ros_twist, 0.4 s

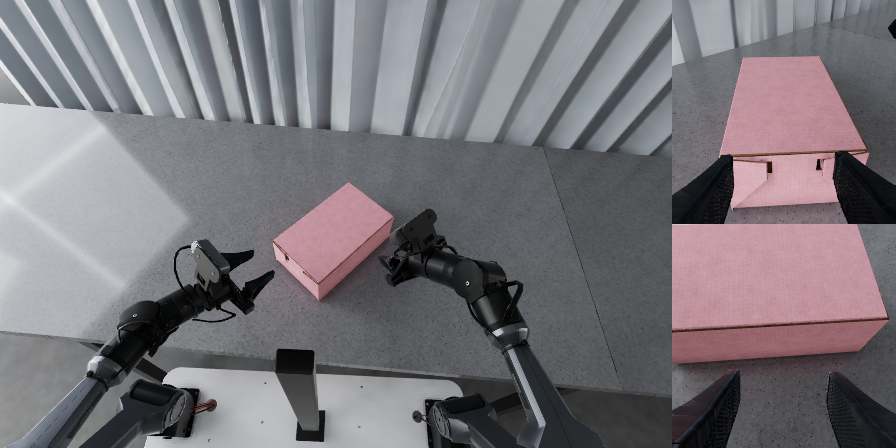R 280 -157 175, 56 48 -68, 65 -76 1, 50. L 241 119 164, 69 -67 -27, -70 -71 -1, 59. Camera -100 -31 834, 56 -1 -83, 3 -100 3

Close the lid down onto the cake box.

right_twist: {linear: {x: 0.000, y: 0.000, z: 0.000}, angular: {x: 0.00, y: 0.00, z: 0.00}}
right_gripper: {position: 0.050}
left_twist: {linear: {x: -0.001, y: -0.002, z: 0.001}, angular: {x: 0.00, y: 0.00, z: 0.00}}
left_gripper: {position: 0.060}
